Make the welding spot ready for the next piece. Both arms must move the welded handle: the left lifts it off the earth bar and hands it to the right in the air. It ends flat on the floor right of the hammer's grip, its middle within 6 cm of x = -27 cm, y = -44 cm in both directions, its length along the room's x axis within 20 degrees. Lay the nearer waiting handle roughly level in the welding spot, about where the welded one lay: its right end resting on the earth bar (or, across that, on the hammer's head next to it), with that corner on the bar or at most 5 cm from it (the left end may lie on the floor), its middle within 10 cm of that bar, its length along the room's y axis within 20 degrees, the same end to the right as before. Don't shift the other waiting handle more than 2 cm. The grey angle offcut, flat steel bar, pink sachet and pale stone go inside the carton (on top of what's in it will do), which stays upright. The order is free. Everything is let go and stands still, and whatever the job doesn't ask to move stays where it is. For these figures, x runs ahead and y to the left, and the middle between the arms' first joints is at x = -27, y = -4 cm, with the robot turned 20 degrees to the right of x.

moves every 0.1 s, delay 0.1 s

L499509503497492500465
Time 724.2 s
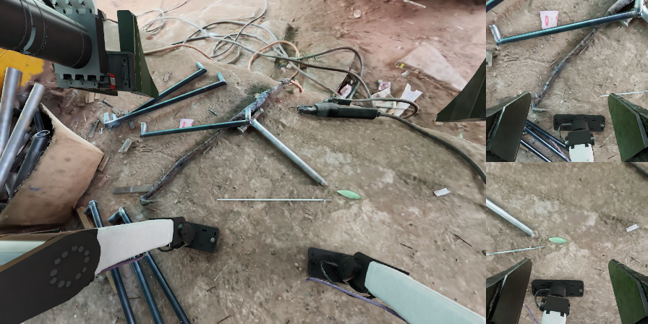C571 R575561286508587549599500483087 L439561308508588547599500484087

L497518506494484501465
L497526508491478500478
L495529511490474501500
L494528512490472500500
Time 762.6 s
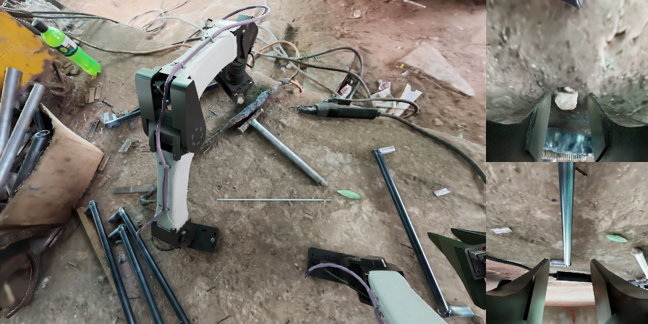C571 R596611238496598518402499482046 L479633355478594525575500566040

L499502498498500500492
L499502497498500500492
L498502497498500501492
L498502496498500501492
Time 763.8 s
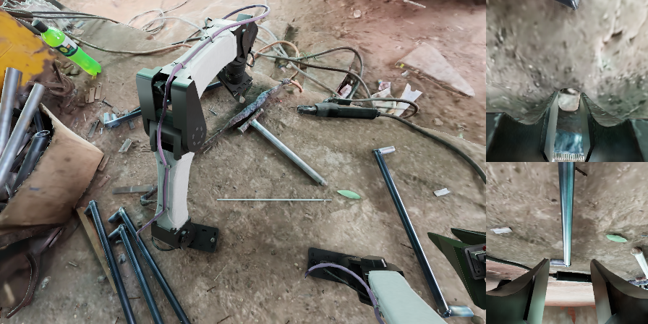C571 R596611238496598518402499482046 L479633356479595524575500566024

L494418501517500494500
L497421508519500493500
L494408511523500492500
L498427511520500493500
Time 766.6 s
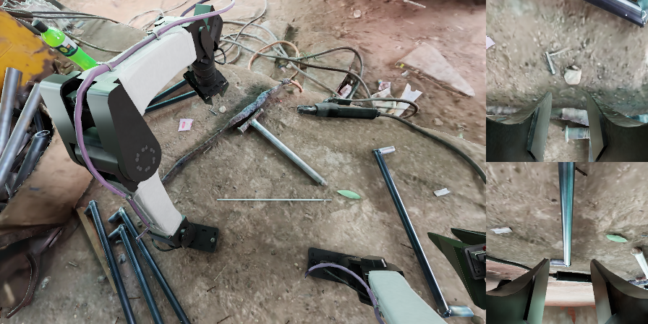C571 R596611238496598518402499482046 L461620346477592532576496565039

L506520517507501502500
L503523514504500502500
L501529509502500503500
L500529507501500503500
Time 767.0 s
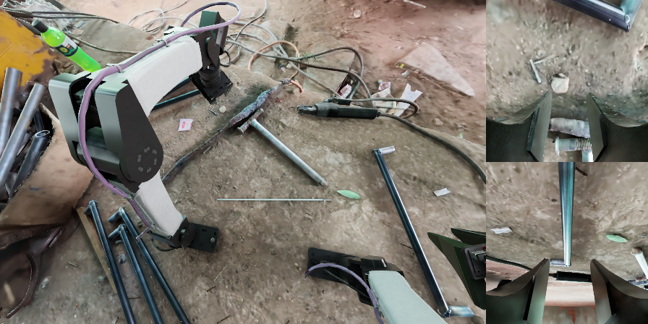C571 R596611238496598518402499482046 L463623349478590538577492563039

L500528506
L501525506
L501523506
L501523505
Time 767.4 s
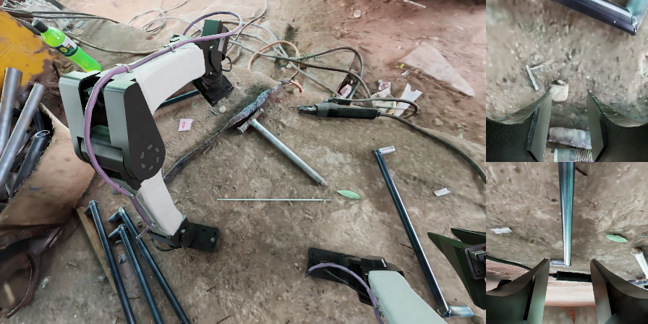C571 R596611238496598518402499482046 L463627350478589539577492563039

L500524504
L500523504
L500520504
L500517503
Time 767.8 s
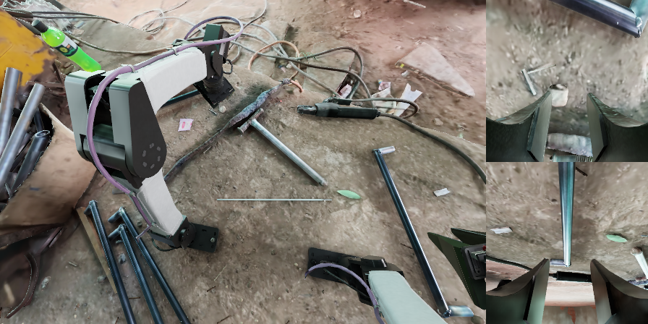C571 R596611238496598518402499482046 L463630350478589539577492563039

L500515503
L500515502
L500515502
L500513501
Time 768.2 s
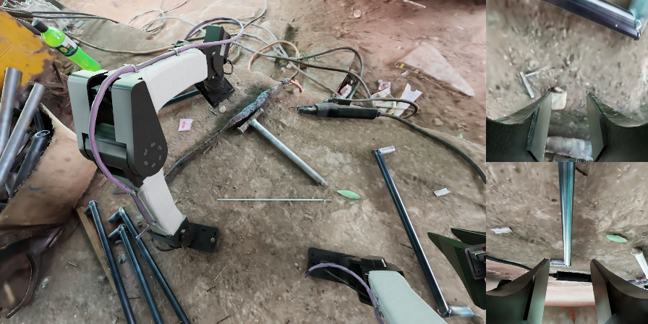C571 R596611238496598518402499482046 L463631351477589539577492563039

L500509500
L500509499
L500509498
L500508497
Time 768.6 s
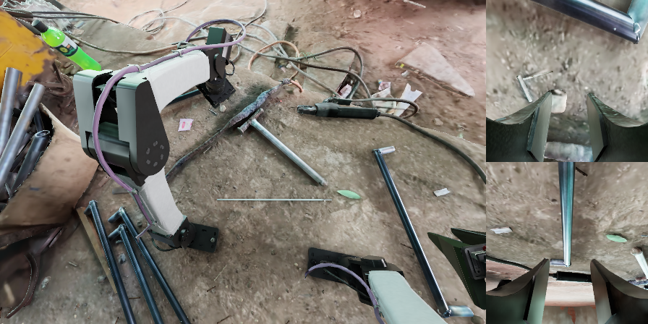C571 R596611238496598518402499482046 L463631352475588541577492563039

L500508497
L500508496
L500508496
L500508496
L500508496
L500508496
L500500495497501500500
L500492495496501500500
L499492492495501500500
L498491490494501500500
L497490487493502500500
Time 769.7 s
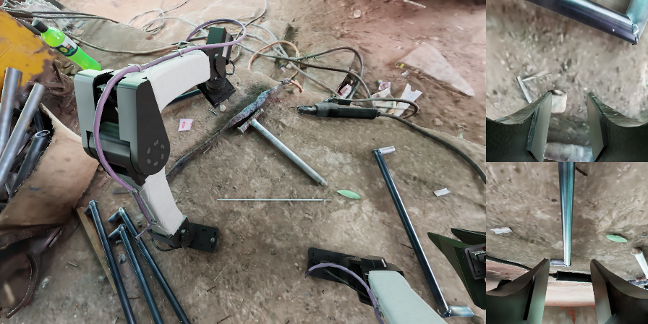C571 R596611238496598518402499482046 L463631352475588541577493563039

L497489485492502500500
L496487485491502500500
L498486487493502499500
L500486491495502498500
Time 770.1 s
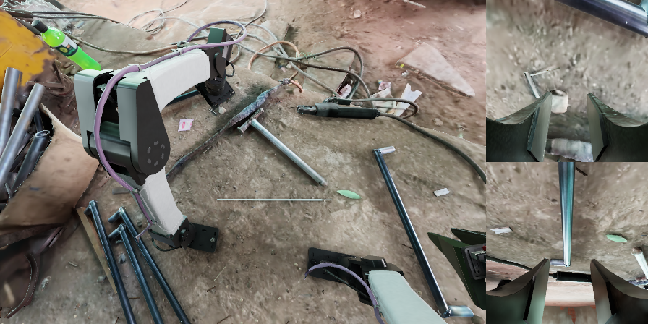C571 R596611238496598518402499482046 L463632349474589536578498562039

L501485494497501498500
L502485496498501497500
L502484497498501497500
L502484498499501497500
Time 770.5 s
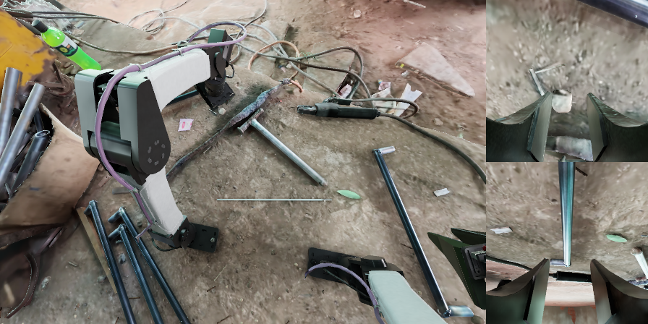C571 R596611238496598518402499482046 L462632348473590534578500562039

L502485499
L501488499
L500490500
L499490501
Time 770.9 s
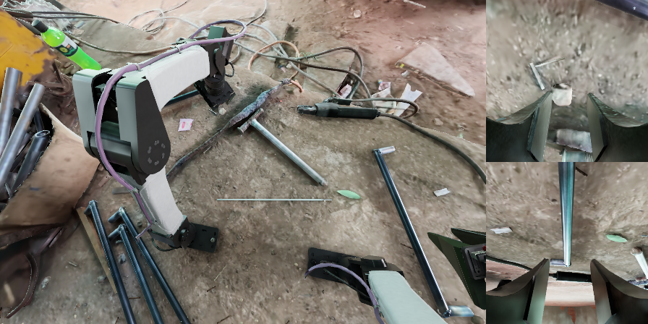C571 R596611238496598518402499482046 L463631347475591532579500561039

L499490503
L499491503
L499491503
L499492503
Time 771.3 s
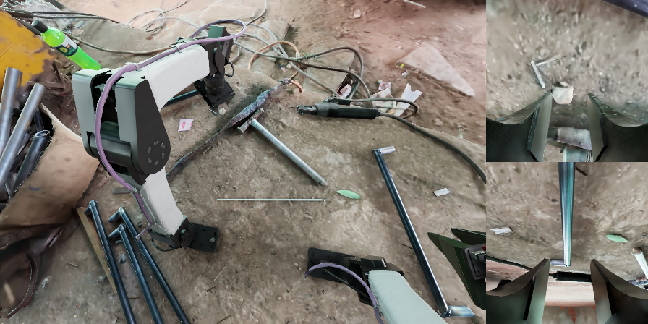C571 R596611238496598518402499482046 L463630346476592532579500561039

L500494502
L500497502
hold
hold
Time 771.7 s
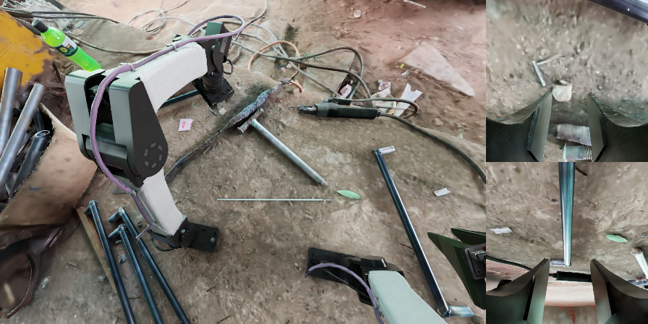C571 R596611238496598518402499482046 L463628347476591533579498561039

hold
L499505497501500501500
L498509494502501501500
L498510493
L498513495
L500514500
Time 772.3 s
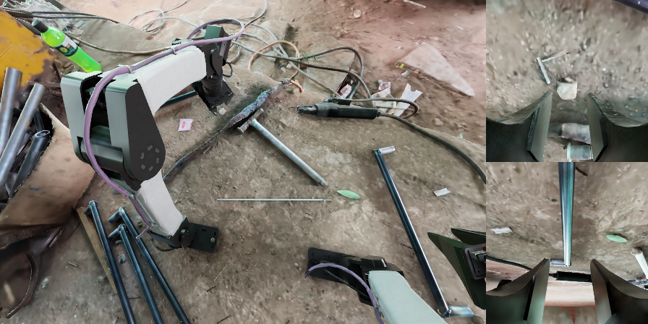C571 R596611238496598518402499482046 L462629345476591533579499561039

L500515500
L499517499
L499518499
L499519498
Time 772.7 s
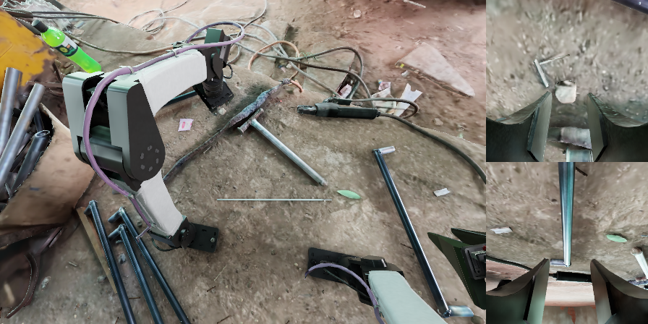C571 R596611238496598518402499482046 L462631345476591535579498561039

L499517498
L499515498
L499514498
L499513497
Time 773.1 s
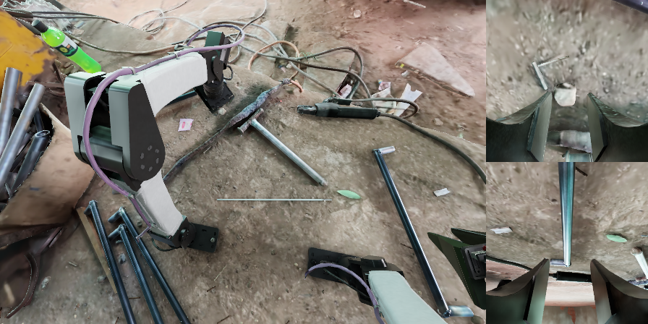C571 R596611238496598518402499482046 L463632346477591535579497561039

L499514497
L499514497
L499512497
L499509498
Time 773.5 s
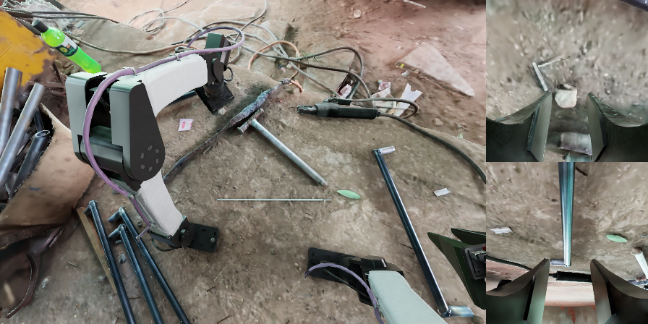C571 R596611238496598518402499482046 L462633345477591535580497561039

L499507499
L499506499
L499505499
L499505499
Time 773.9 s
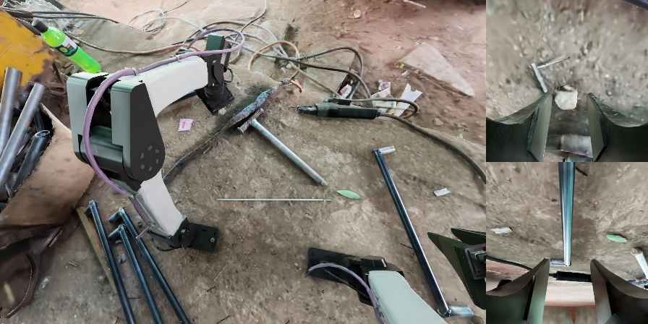C571 R596611238496598518402499482046 L462634345477590536580497560039

L498505498
L498505499
L499505498
L499505498
L499505498
L499505498
L499505498
L499504498
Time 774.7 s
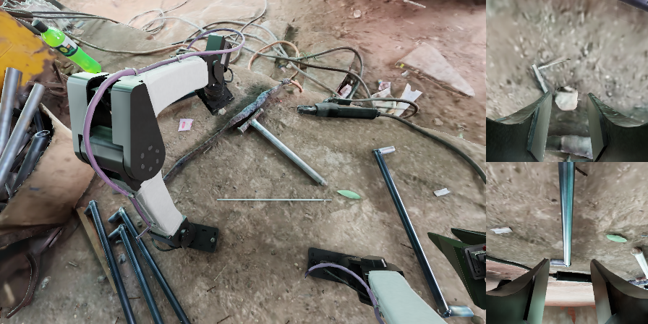C571 R596611238496598518402499482046 L462634345476590536580497561039

L500504498
L500504498
L500504498
L501504498499500500495
L500504498499500500495
L501504498499500499494
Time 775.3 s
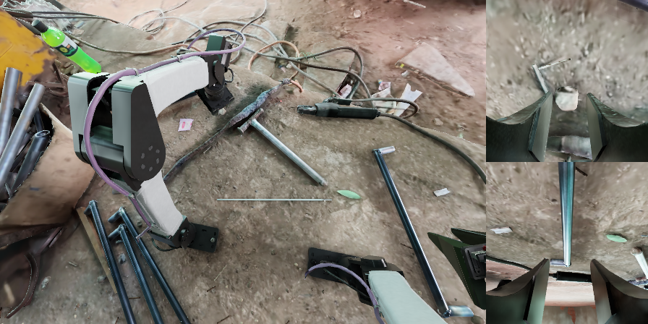C571 R596611238496598518402499482046 L462634345475590536580498560037

L501504499499500499494
L502504498499500499494
L502504498499500499494
L502504498499500498494
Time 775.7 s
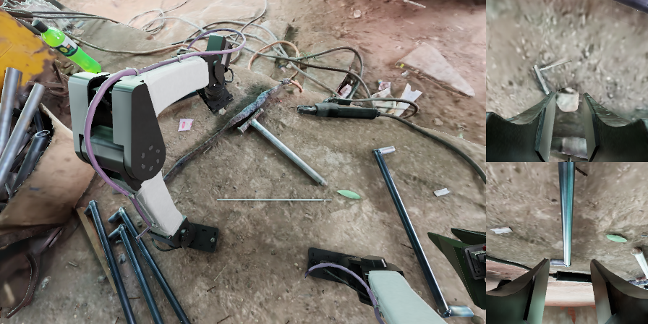C571 R596611238496598518402499482046 L462634346474589536580498560030

L502504498499500498494
L503504497499500498494
L503504497499500498494
L503504497499500498495
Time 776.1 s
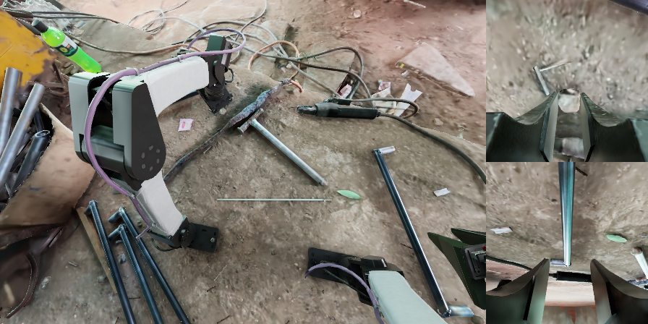C571 R596611238496598518402499482046 L462634346474589537580499560024

L503504497499500498495
L503504497499500498507
L503504497
L503504497
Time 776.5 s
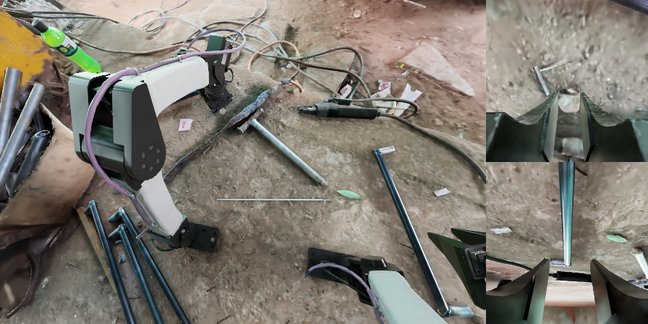C571 R596611238496598518402499482046 L462634346474589537580499560024

L503504497
L503504497
L502504497
L502504497
L502504497
L503504497
L503504497
L503504497
L503504497
L503504497
L503498497
L503492497
L502493497
L502493497
L503493498
L503493498
L503493498
L503493498
L503493498
L503492498
L503493498
L503493498
L503493498
L503493498
L502493500
L501493501
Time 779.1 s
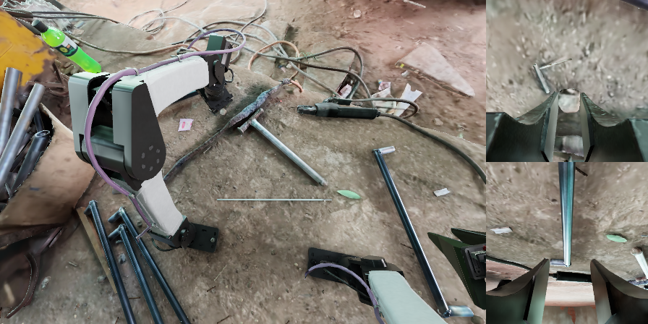C571 R596611238496598518402499482046 L462634345475590536580498560024

L500494501
L500494503
L501494505
L501494505503500499500
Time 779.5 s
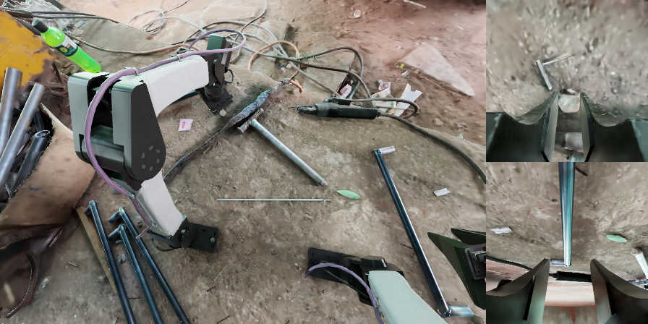C571 R596611238496598518402499482046 L462634344475591534580500560024

L501494505503500499500
L501490505
L502485505
L501486505
L501488503
L500492501
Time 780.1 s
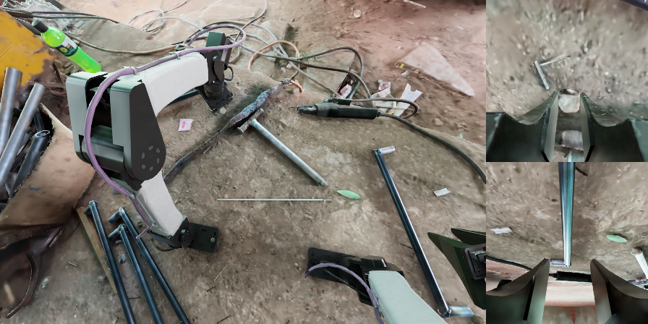C571 R596611238496598518402499482046 L462632345475590535580499560024

L500493500
L500493501
L500492502
L500493501
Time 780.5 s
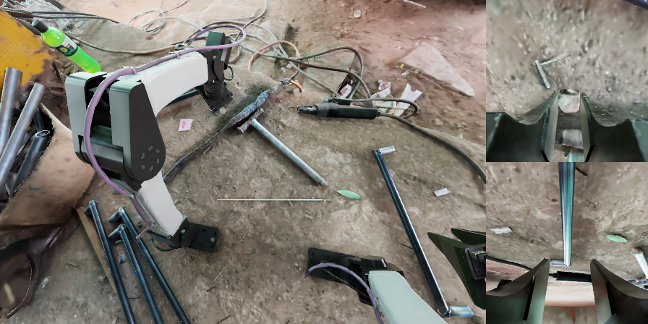C571 R596611238496598518402499482046 L462631345475590535580499560024

L500495501
L500498501
hold
hold
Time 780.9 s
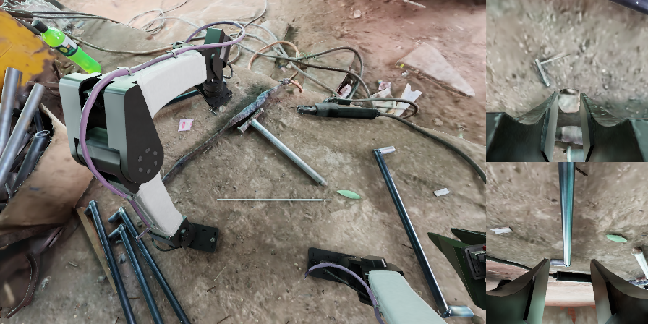C571 R596611238496598518402499482046 L462630345476590536580498560024

hold
L498487499
L496472499
L489454497500498500500
L481442494501497501500
L464445486500495502500
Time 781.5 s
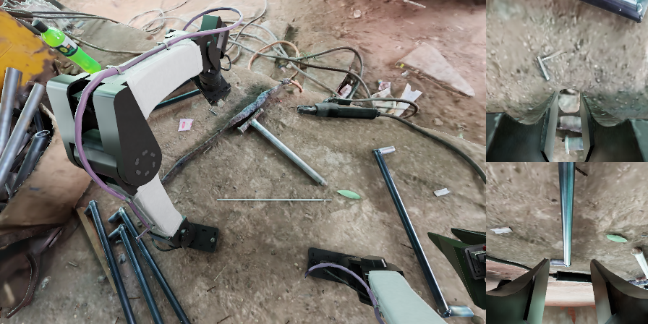C571 R596611238496598518402499482046 L462620346476590537579496561024

L450454479498494503500
L445473476497494504500
L448486478496495504500
L454494480497497504500
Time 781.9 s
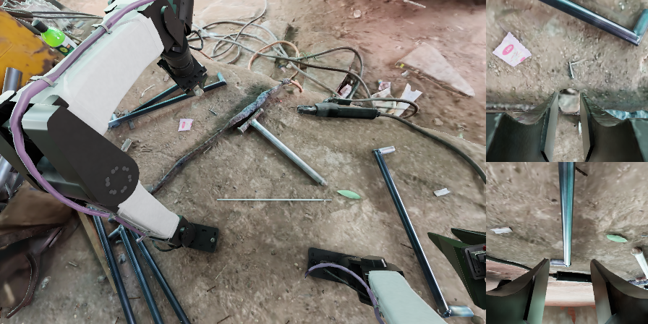C571 R596611238496598518402499482046 L448603343473588539573493568024

L470504483495499503500
L469506484495499503500
L467505485496499503500
L459502482497498503500
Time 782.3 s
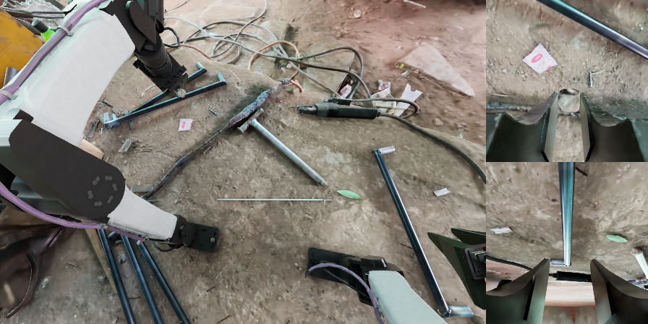C571 R596611238496598518402499482046 L437600339469588537570494571024

L468502486498499502500
L469500488499499502500
L468502488498499502500
L462502486498498502500
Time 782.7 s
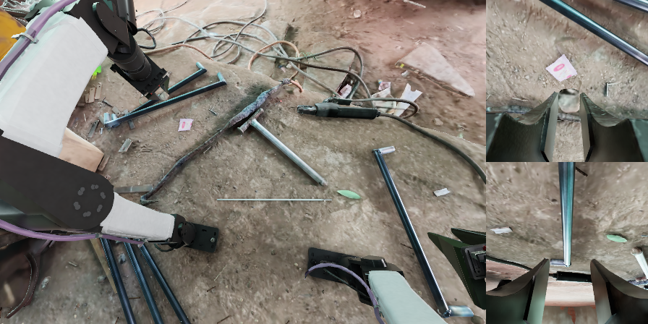C571 R596611238496598518402499482046 L425597335466587536566495575024

L468503489
L470502489499499502500
L469501490499500502500
L462500488499499502500
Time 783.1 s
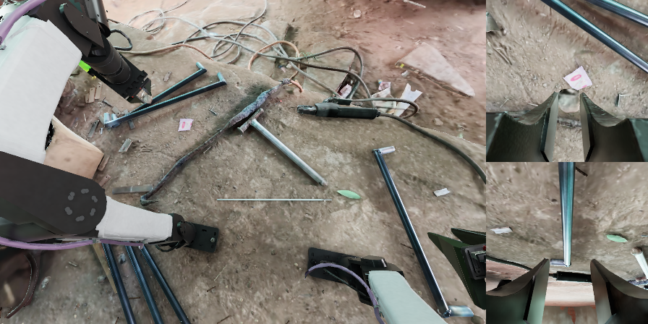C571 R596611238496598518402499482046 L414594332463586534562495578024

L468502491
L469501493500499502500
L468499494500499502500
L461496493501498502500
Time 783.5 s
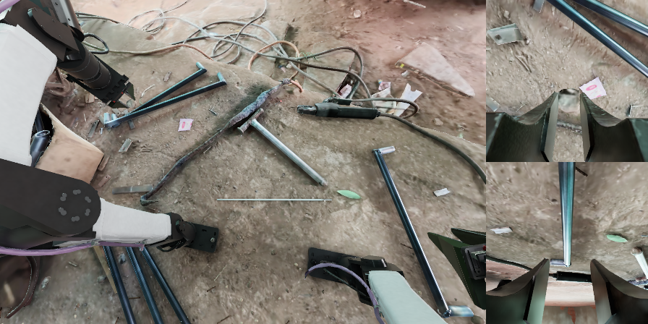C571 R596611238496598518402499482046 L404593328461586532558496581024

L467495496502499502500
L467493498502500503500
L466494498502500503500
L458493497503499503500
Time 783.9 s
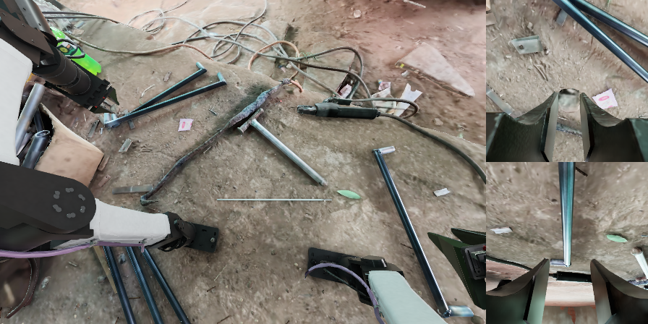C571 R596611238496598518402499482046 L393592324459586530554497584024

L465496498502499503500
L465499500501499503500
L463501501501499503500
L456502500501498503500
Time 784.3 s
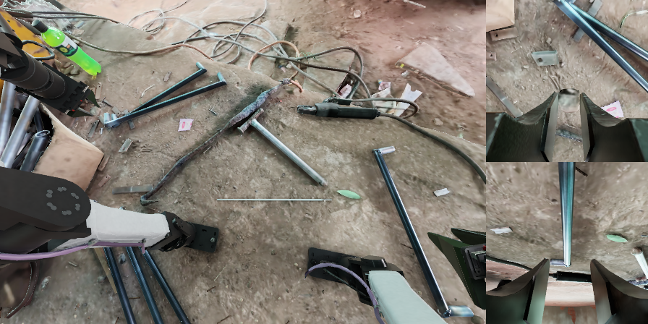C571 R596611238496598518402499482046 L382587320455584530549495587024

L462507501
L461511502499499501500
L459511503499500502500
L452509501500498502500
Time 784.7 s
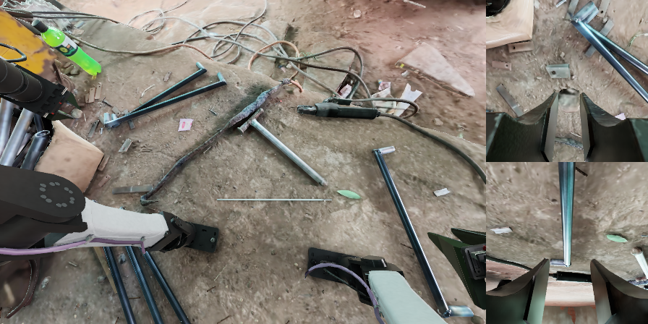C571 R596611238496598518402499482046 L372585317452583528545495589024

L460510501
L460511502500499502500
L459512502500499502500
L450512501500498502500
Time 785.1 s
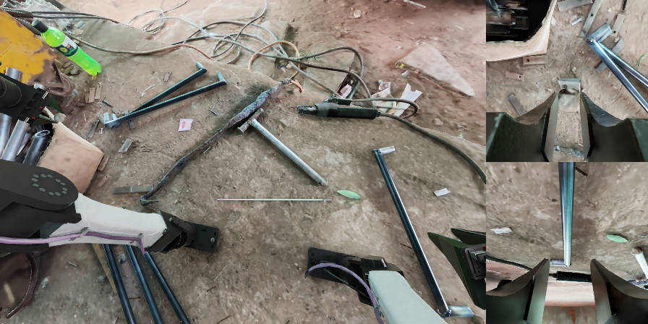C571 R596611238496598518402499482046 L361584313450582526540495592024

L458513501
L459515501500499502500
L458515501500499502500
L449514500501498502500
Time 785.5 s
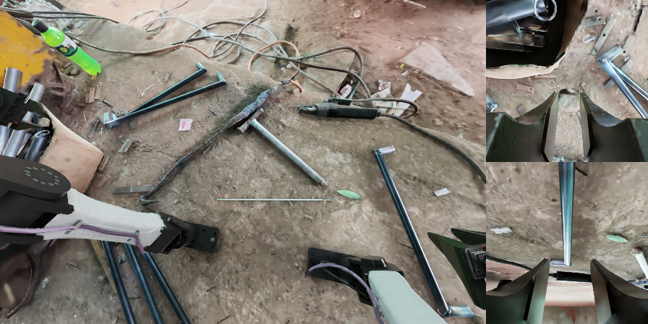C571 R596611238496598518402499482046 L350584310447581524535495593024

L457515501
L458517499499499502500
L458517499499499501500
L450516498500498502500
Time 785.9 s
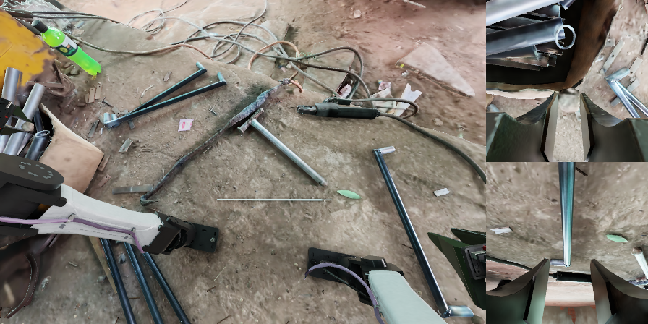C571 R596611238496598518402499482046 L338584308444580523531494595024

L460520497
L465531494497498497500
L467538497496499495500
L470537500496500496500
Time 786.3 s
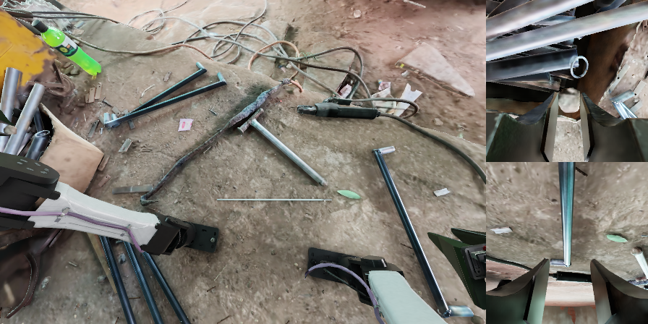C571 R596611238496598518402499482046 L327584306441578521526494596024

L479544498495500494500
L490547499494502492500
L493544502494502493500
L493541503495502494500
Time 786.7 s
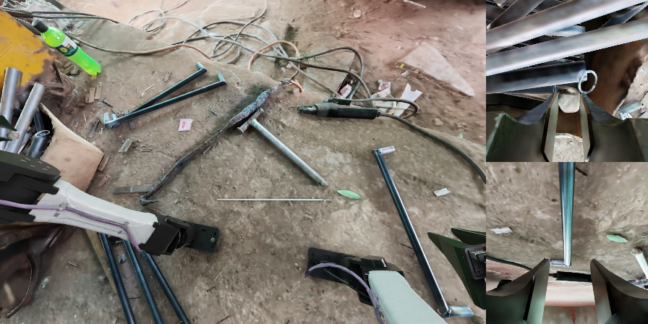C571 R596611238496598518402499482046 L322590304442580518524495597024

L493540502495502494500
L494539502496502494500
L494540502495502494500
L495541502495502493500
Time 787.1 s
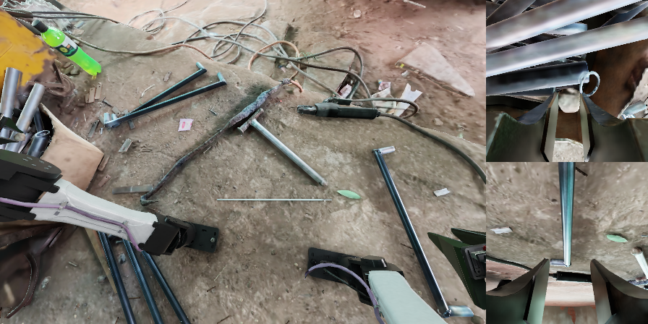C571 R596611238496598518402499482046 L322593305444581517524496597024

L495542502495502493500
L495541501495502494500
L495538501496502494500
L495535501496502495500
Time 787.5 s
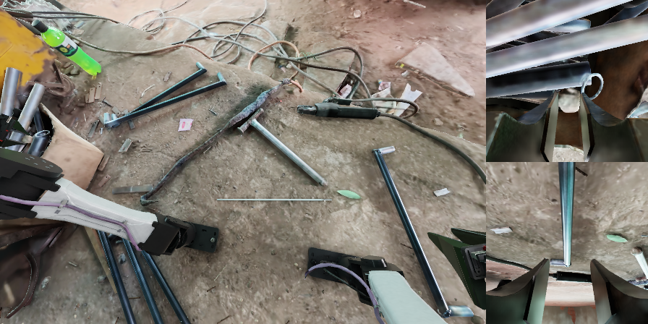C571 R596611238496598518402499482046 L321597305447583516524497597024

L495535502496502495500
L495534501497502495500
L495533501497502495500
L495531501497502496500
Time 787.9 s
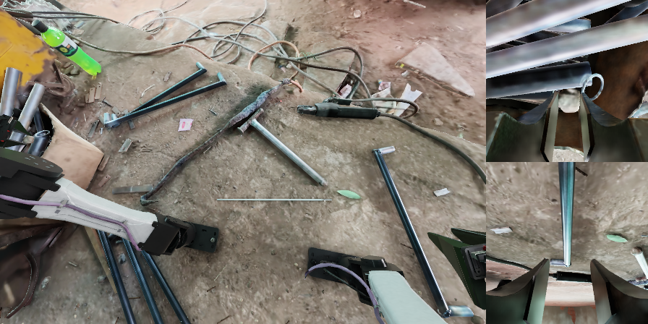C571 R596611238496598518402499482046 L321597305447583516524497597024

L495531501497502496500
L496529501497502496500
L495519502
L495507502
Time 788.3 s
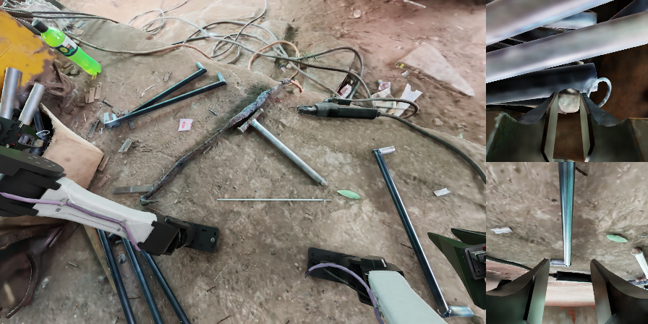C571 R596611238496598518402499482046 L321605304452587514525499597024

L496497502
L497493502501500503500
L499494501
L500495500
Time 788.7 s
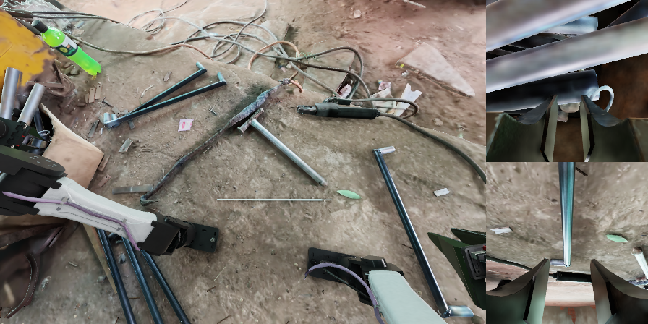C571 R596611238496598518402499482046 L320607305451586514526499597024

L501496499
L502496499
L502496499
L501495500
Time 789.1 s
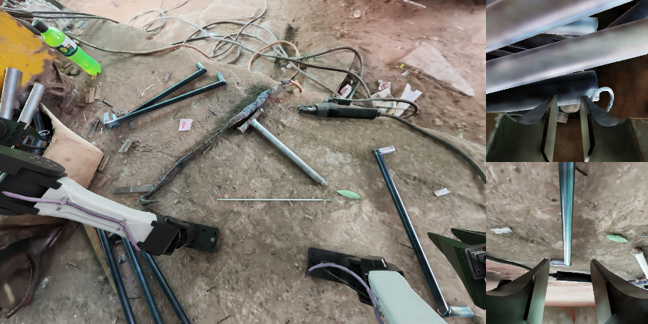C571 R596611238496598518402499482046 L320607305452586514526499597024

L501494500
L501494500
L501494501501500501517
L501494500501500501517
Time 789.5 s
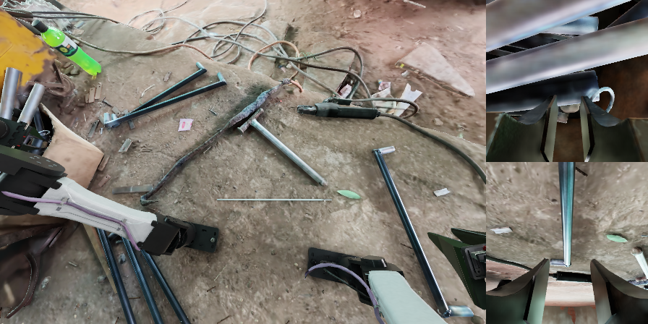C571 R596611238496598518402499482046 L320607305452586514526499597026

L501494500501500501512
L501494501
L500494501
L500495501
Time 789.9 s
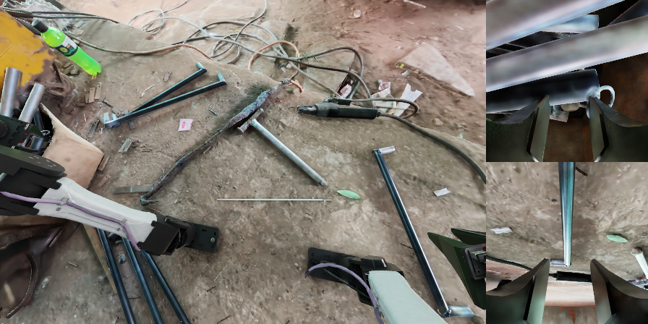C571 R596611238496598518402499482046 L321607305452586514526499597040

L499473501504500506500
L499451501507500511500
L501431500509499515500
L503419499510499518500
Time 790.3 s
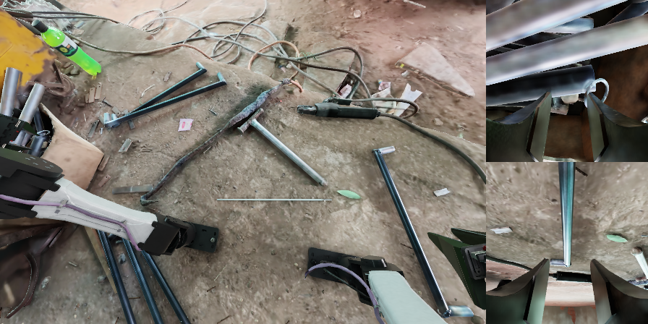C571 R596611238496598518402499482046 L321599305447583517526497597040

L514438493507497512500
L523461488504495505500
L530482483501494500500
L522497488500494497500
